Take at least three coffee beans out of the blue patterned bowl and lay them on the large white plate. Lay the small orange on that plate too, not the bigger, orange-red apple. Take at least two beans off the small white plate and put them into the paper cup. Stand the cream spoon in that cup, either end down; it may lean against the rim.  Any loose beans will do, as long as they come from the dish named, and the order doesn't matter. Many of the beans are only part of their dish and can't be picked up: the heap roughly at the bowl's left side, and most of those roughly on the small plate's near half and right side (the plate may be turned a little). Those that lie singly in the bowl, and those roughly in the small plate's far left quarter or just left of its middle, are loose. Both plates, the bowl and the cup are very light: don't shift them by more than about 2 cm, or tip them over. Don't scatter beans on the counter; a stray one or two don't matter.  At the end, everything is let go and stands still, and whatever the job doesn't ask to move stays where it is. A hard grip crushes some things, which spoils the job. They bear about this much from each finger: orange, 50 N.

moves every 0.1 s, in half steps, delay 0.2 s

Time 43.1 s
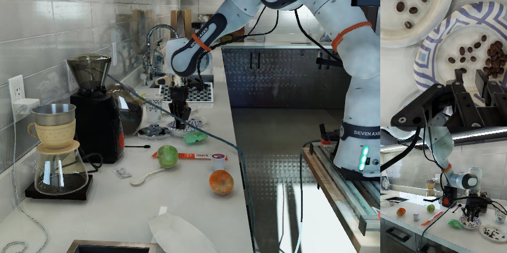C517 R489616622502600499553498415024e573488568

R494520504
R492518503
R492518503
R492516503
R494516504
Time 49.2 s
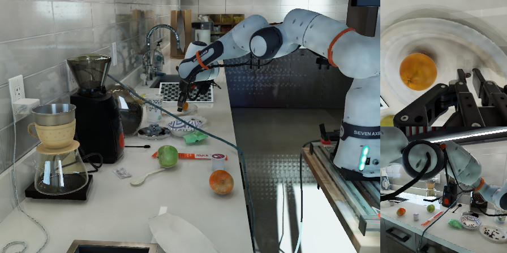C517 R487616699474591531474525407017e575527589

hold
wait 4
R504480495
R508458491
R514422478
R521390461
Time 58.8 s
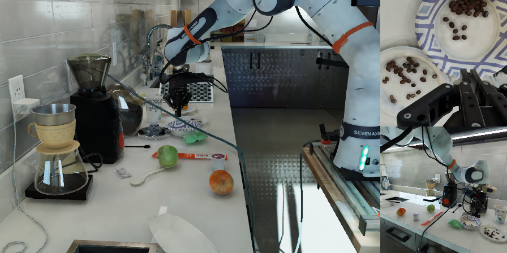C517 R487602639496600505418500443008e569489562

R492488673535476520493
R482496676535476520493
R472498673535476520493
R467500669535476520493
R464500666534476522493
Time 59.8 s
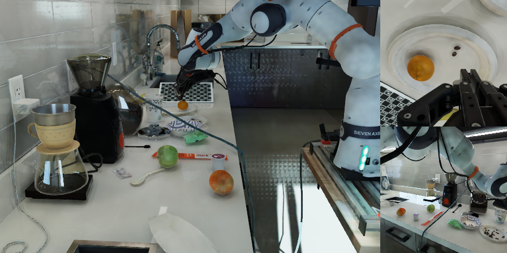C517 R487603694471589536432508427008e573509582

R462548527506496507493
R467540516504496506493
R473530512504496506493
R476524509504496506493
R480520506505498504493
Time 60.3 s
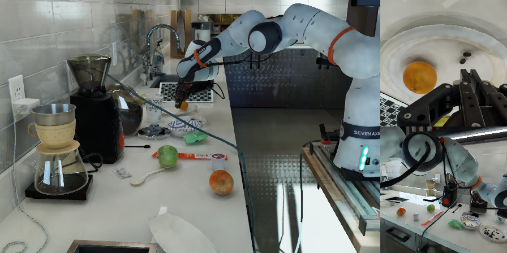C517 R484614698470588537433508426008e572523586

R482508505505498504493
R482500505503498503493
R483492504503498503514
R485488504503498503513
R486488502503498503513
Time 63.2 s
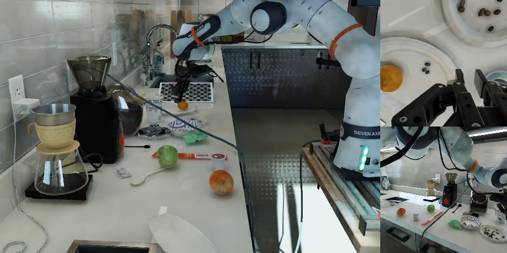C517 R488603671487599509454502411021e572505580

R556546433490490483500
R557548444495496487500
R548528460498498490500
R537508470499498493500
R529490478
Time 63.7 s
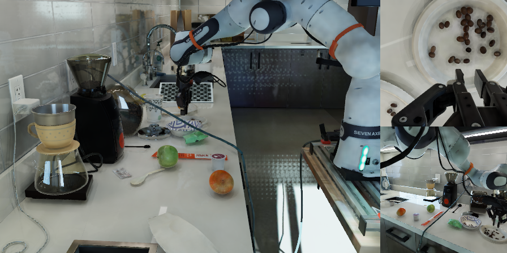C517 R494614660498600500460499408021e571504578

R523482482
R522480484
R522484484
R522488484
R520496485
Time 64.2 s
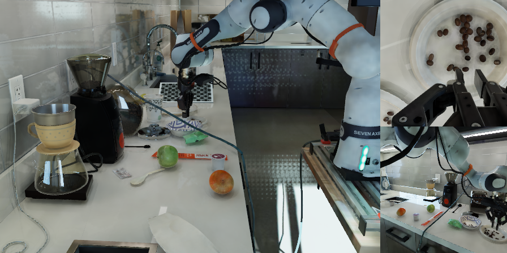C517 R495613659498600500462499408021e571503577

R518506488
R512512492
R507512499
R501508503
R498502505
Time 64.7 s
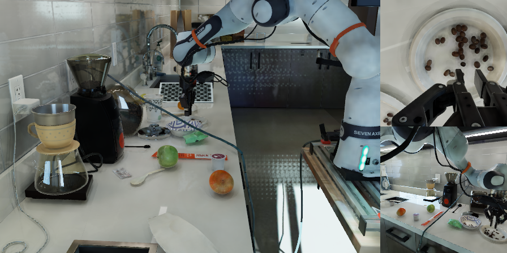C517 R498612657500600499462499407021e572499576

R495500507
R495500507
R496500505
R496500505
R496500505
R496500505
R496500505
R497502503
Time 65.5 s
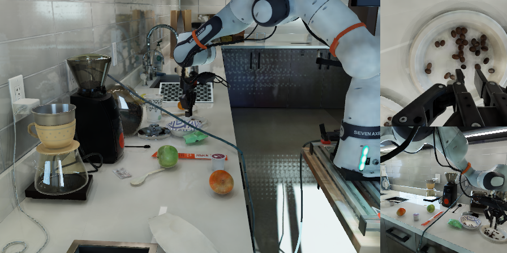C517 R498612657500600499461499408021e572499576

R497504501
R499504502
R500506500
R499506502
R500504500
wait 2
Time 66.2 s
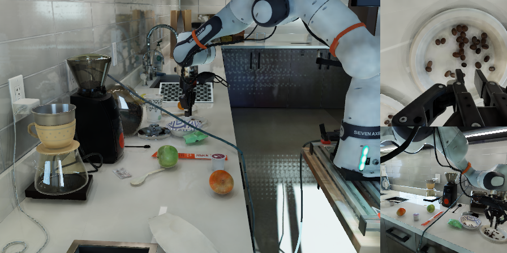C517 R497612657500600500461500408021e572499576

hold
hold
hold
hold
R502506501
R502512501
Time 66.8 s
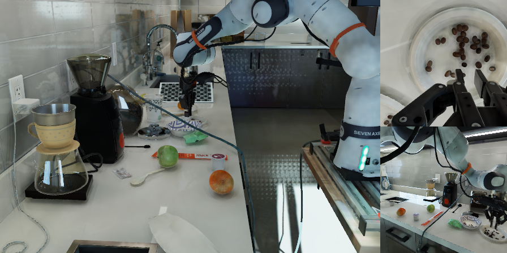C517 R497612657500600499461499408021e572500577

R502514501
R499518502
R498520504
R497518503
R496520505
R496520505
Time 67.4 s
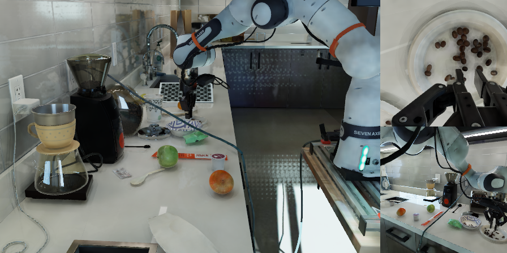C517 R498615657501600499461499408021e572501577

R494518504
R493518506
R493520506
R490518507
R490518507
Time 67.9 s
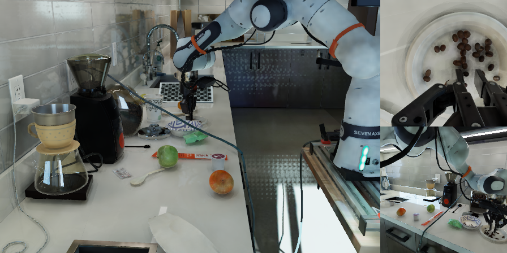C517 R499618657502600498461499408021e571503577

R490518507505500504500
R490518507505500504500
R491518505
R491520505
R491526505
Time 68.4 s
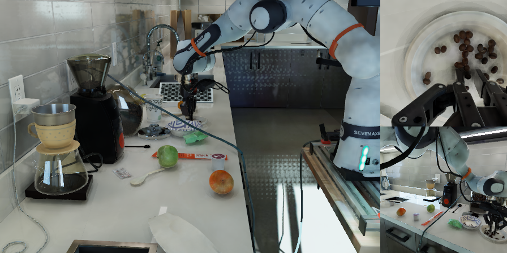C517 R499620657502600499461499408021e571504578

R492530503
R500500500500500500500
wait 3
R500504500500500500479
R500506500500500500479
R500508500500500500482
R500508500500500500492
R500506500500500500493
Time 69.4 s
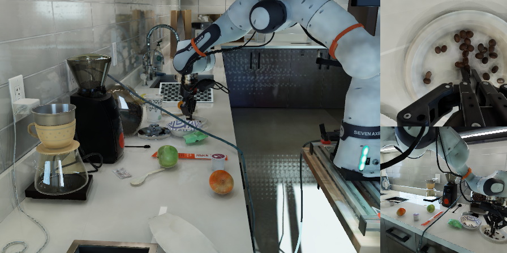C517 R498620657502600499461499408007e571504578

R500506500500500500493
R500506500500500500493
R500506500
R500506500
R500506500
R500506500
R500506500
R500484500
R500462500
R500418500
R501376498
R499332497
R499304497
R472306503506506507493
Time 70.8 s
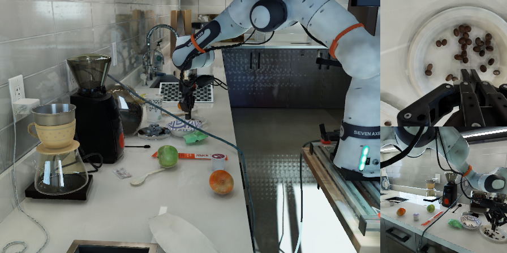C517 R497611658501600498461499408007e572501577

R448324510509512515493
R409374519518524528493
R374418523524532539493
R351458526526536544493
R343482529527536547493
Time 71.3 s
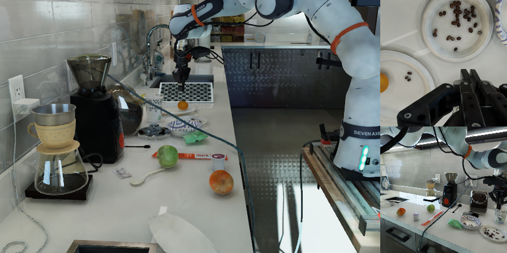C517 R485582663490599507453502412007e574495574

R364504530524530541493
R390520532520526535493
R423534532513516521493
R445540530508510512493
R462536527505506509493
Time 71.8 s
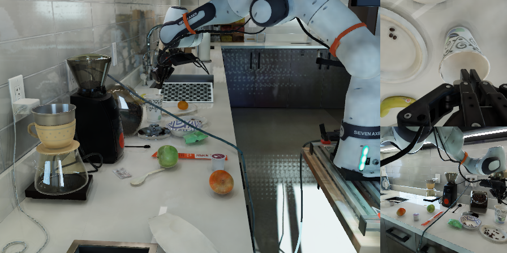C517 R463585666471593523438500422007e569501573

R469532521506502507493
R475526517506502507493
R479520513504500506493
R482518512504500506493
R484516511504500506493
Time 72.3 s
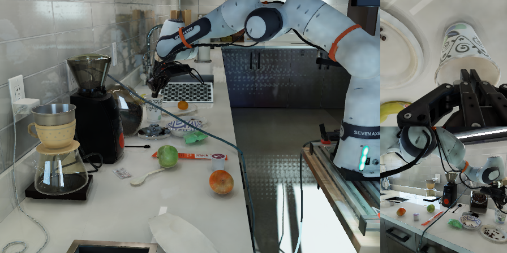C517 R460595668471593524436500423007e566511575

R487506510504500506493
R488496508504500506493
R488486508502500505516
R490480507502500505516
R490478507502500505516
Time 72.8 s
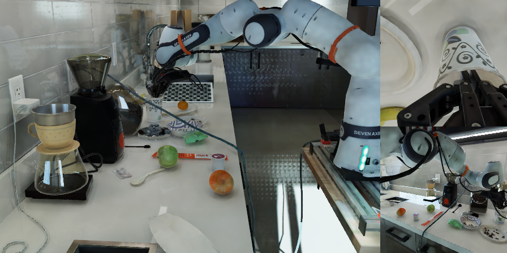C517 R459599669471592525436500423007e565515575

R491482505502500505506
R494484504
R497490501
R498494499
R500496496
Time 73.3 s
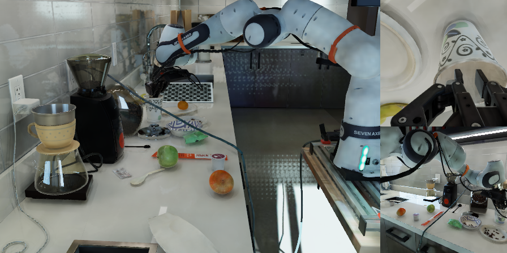C517 R458597670468591526435499424023e565515575

R500498496
R502498496
R503500497
R505500498
R505500498
